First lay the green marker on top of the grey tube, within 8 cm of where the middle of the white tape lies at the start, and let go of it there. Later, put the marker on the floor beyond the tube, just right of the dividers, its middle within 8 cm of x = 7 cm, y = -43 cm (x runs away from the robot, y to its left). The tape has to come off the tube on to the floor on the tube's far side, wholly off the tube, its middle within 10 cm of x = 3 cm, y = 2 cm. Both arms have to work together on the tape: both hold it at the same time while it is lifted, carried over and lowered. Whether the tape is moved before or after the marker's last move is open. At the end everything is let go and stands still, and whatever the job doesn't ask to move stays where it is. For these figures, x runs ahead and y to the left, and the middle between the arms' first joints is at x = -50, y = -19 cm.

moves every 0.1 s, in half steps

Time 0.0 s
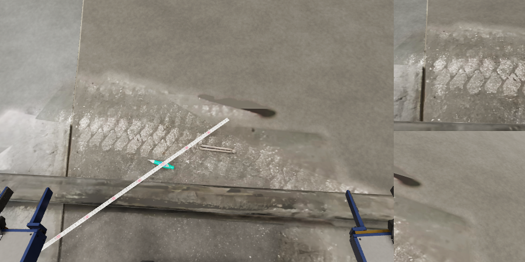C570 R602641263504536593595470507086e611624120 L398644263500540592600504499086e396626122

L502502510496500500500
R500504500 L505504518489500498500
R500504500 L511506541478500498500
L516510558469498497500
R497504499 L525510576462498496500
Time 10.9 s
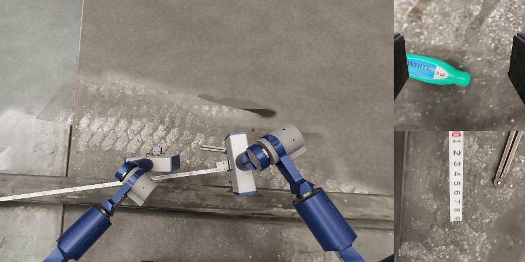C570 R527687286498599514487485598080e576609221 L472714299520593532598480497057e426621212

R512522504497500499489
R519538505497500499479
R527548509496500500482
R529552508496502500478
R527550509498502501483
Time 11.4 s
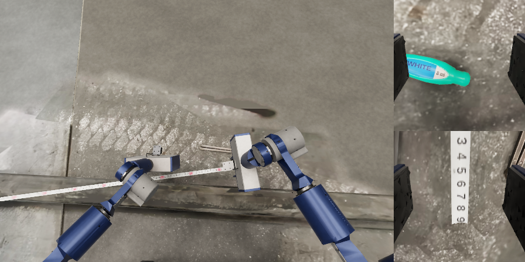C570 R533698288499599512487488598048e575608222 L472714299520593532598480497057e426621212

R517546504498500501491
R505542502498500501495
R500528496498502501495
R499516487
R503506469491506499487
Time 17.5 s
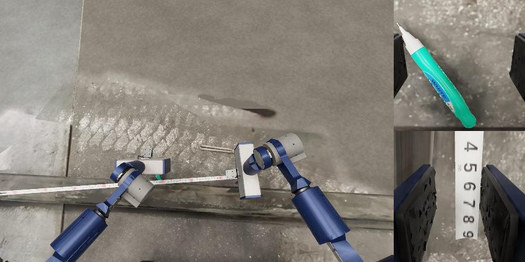C570 R536705279500600501493499600023e574608221 L461715296510595529599490498059e419617216

Le510548464
Le510548464
L493510494499498503500
L487518490498496505500
L481530484497496508500
L477540479497494510500e507486512
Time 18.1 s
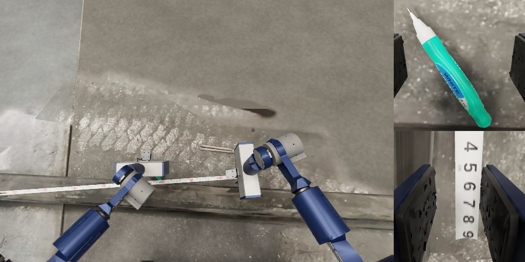C570 R536705279500600501493499600023e574608221 L458720293505596528600494501059e420615217

L485538484497496508500e515478518
L493530494
L502520499
L501520497498500501500
L501514497e554456518
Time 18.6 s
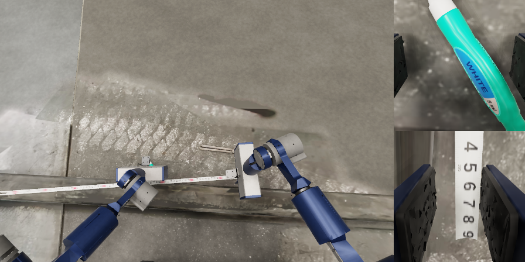C570 R536705279500600501493499600023e574608221 L455728290502597526600498502059e428609221

L508502503
L506500504499500498479
L501502502498500501479
L498502501498498501491
hold
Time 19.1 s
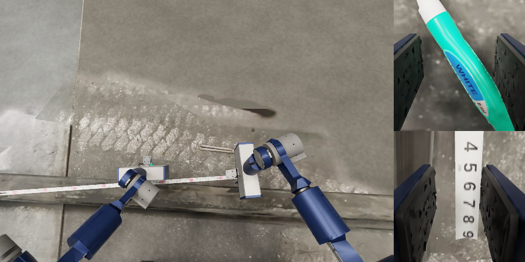C570 R536705279500600501493499600023e574608221 L456728291503597526600497502039e432607221

hold
hold
hold
L497502503500500500491
L495502508500500500491
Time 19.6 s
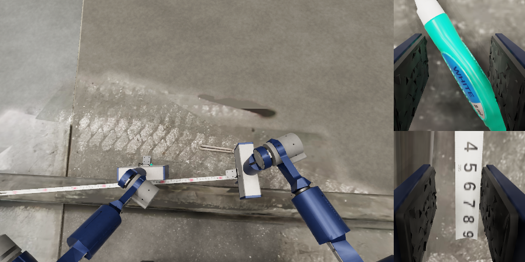C570 R536705279500600501493499600023e574608221 L456728291503596526600496502032e431607221

L493500509498500501488
L493498505500500500491
L496500501500500500495
hold
hold
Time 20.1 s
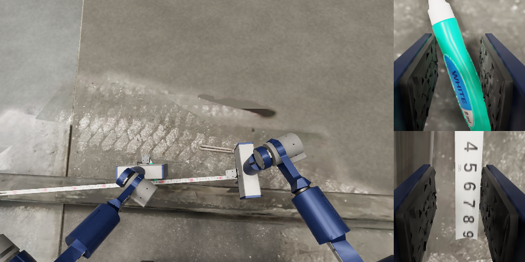C570 R536705279500600501494499600023e574608221 L456727292504596527600496502022e431607222

hold
hold
L501500502500500500477
L500500500500500500477
L500500500500500500485
L500500500500500500485
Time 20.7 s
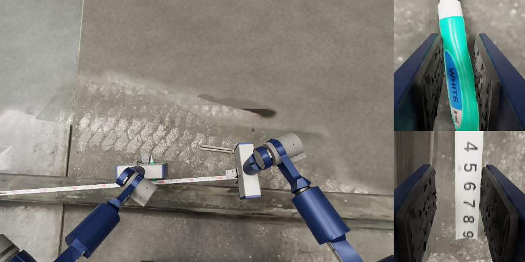C570 R536705279500600501494499600023e574608221 L456727293504596527600496502016e432606222

L500500500500500500485
L501494502
L499488503
L500468504
L500448506498502501490e386534505
L505420513e320570501
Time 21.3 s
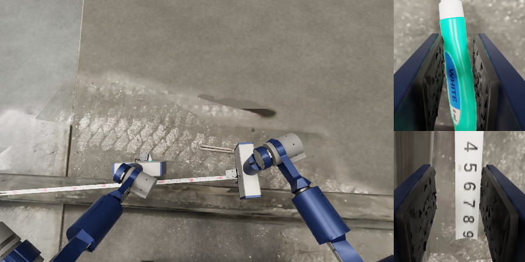C570 R536705279500600501494499600023e574608221 L455720293503597525600497502015e440591227

L505406513496500501490e271598501
L508394510e225636489
L505390509504500499487e189672483
L504416505506500500487e167716477
L504444505504500500487e147764474
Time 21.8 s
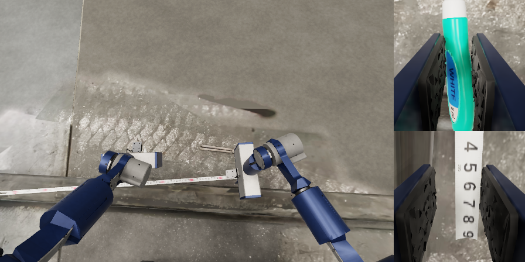C570 R536705279500600501494499600023e574608221 L455697294502597526600497502013e446565233

L501474504e138798473
L501492502e134816475
Le133822473
Le133824473
Le133824473
Le133824473
L500498494500510500490
L498500488500520500490
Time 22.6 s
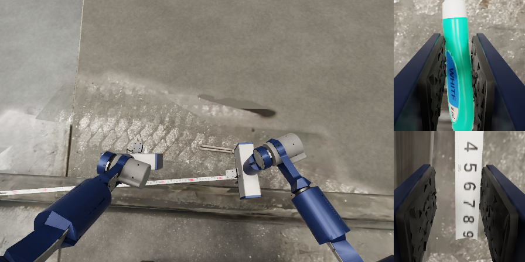C570 R536705279500600501494499600023e574608221 L455695293504597526600497496013e448561233

L493500481500534500490
L492498473500546500490
L496496467501550497490e553512460
L501492470502560495490e538508470
L503490473502564495490e521506481
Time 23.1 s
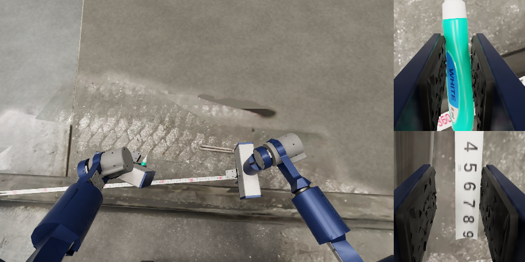C570 R536705279500600501494499600023e574608221 L452695285512597521590498456013e453562229

L500494472502560495490
L495498470501550497490
L492498469500548500490
L490498469500550500490
L492500469498550501490
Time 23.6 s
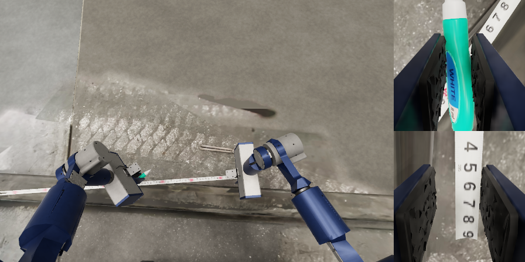C570 R536705279500600501494499600023e574608221 L451695277522597512557497418013e453563228

L490500469498550501490
L490500468500552500490e509520490
L490500468500550500490e516526485
L496500463499550498490
L493500464499550498490
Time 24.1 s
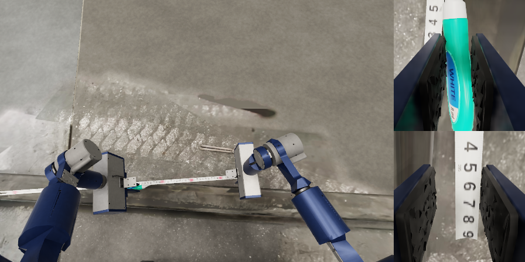C570 R536705279500600501494499600023e574608221 L449694269526597500511497401013e454566227

L490500468498550501490e510522487
L490502469498550501490e515528483
L495504465500550500490
L495516476500534500490
L497530486500520500490
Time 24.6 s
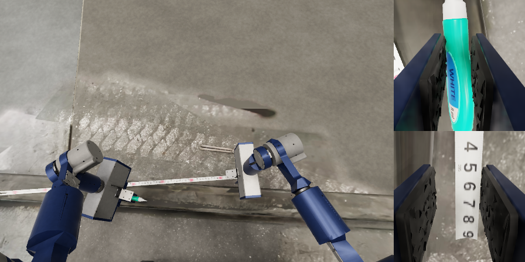C570 R536705279500600501494499600023e574608221 L447696262523597490473497404013e455571225

L497534493500508500490e498542490
L499532496e498544488
L503524497
L499512498
L500504500498500501526
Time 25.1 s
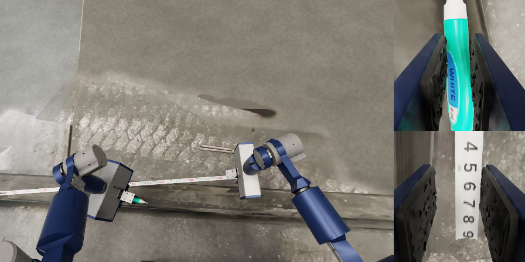C570 R536705279500600501494499600023e574608221 L446702261522597490470497405018e455577224

L498502501500500500527
L499502498500500500514
hold
hold
hold
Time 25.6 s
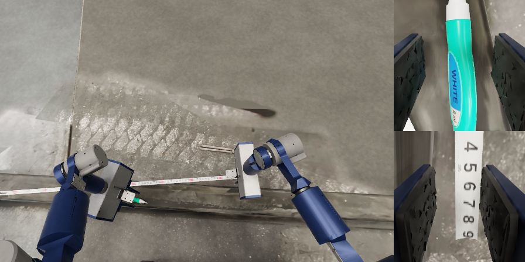C570 R536705279500600501494499600023e574608221 L446702261522597490470497405037e455577224

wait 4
L500492500
L500486500
L492468501
L486450501
L455454507501496504500e513496490
